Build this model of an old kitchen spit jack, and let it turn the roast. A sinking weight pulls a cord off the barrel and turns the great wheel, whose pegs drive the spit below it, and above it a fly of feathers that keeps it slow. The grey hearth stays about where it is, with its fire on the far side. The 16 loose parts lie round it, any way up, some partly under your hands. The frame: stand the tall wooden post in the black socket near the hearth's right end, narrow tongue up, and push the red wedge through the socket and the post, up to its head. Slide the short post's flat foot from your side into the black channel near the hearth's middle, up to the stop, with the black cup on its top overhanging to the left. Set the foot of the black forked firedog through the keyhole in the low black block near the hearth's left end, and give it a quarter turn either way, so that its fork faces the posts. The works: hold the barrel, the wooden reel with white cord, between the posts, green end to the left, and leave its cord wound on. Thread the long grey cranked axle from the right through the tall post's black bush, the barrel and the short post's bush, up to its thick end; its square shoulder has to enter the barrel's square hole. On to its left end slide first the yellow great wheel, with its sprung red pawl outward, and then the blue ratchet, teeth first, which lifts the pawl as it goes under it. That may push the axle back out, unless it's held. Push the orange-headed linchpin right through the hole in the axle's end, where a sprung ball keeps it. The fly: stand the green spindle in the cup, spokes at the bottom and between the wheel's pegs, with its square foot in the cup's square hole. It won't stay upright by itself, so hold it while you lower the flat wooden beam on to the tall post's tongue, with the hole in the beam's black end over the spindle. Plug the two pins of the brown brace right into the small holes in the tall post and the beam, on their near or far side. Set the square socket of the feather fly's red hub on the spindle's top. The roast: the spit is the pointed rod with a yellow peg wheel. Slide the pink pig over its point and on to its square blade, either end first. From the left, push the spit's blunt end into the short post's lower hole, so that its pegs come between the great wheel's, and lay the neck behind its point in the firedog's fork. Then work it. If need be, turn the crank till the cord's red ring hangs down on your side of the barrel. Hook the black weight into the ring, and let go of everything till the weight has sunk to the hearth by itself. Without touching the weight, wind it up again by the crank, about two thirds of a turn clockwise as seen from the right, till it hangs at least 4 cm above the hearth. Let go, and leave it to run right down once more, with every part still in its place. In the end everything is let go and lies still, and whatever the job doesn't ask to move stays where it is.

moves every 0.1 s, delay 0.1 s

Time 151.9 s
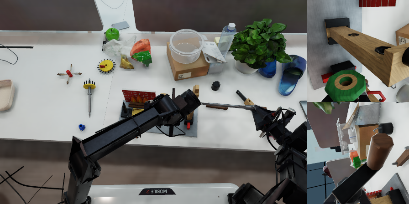C561 R586674337461522589498597475022 L509676336505587549510451586021

R499500501 L501499504
L500499506
L500499509
L499500509
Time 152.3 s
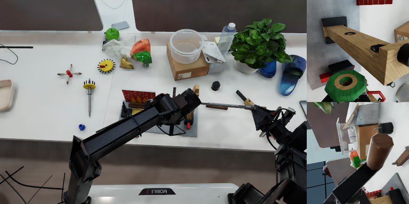C561 R586674337461522589498597475022 L509676337506587550511450586021

L499500508
L499500509
L500500510
L500499512
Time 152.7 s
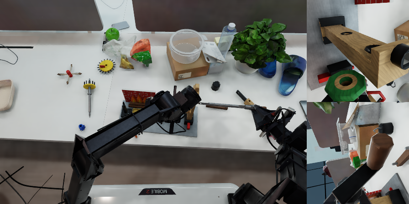C561 R586674337461522589498597475022 L510676339506587548513452586021

L499498515502498499490
L499498516503497499490
L499497518504497499490
L499495520505496499490
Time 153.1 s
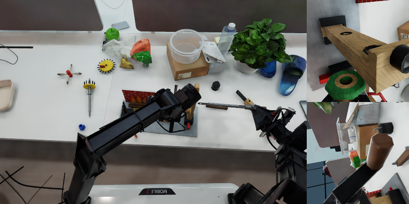C561 R586674337460522589498597475022 L510677340506589546515454587021

L500494520505496498490
L500493522505495497490
L500492524506495497490
L500500500500500500490
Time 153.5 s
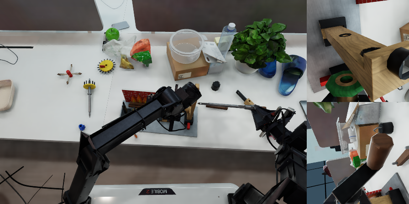C561 R586674337460522589498597475022 L510678341505590543518457588021

L500500500500500500490
L499499502
L499498502
L499498502
